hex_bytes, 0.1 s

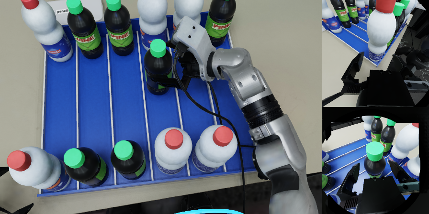R 0 536 314, -83 45 33, 37 1 93, 82. L -273 553 47, 72 40 57, 62 0 -78, 82. Camera 675, 0 93 36, 100 0 0

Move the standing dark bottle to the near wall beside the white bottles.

80A7FC81D800800800009800800800800800800000
